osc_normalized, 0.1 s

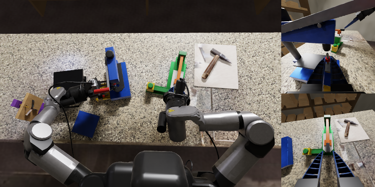R 433 -136 183, 71 -13 -69, -19 -98 -1, 32. L 474 196 134, 35 -91 -20, -93 -36 0, 14. Camera 147 1 1083, 28 5 -96, 2 -100 -4

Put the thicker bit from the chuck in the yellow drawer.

[0.000, 0.000, 0.000, 0.000, 0.000, 0.000, 0.37, -0.004, 0.011, 0.002, 0.000, 0.000, 0.000, 1.00]
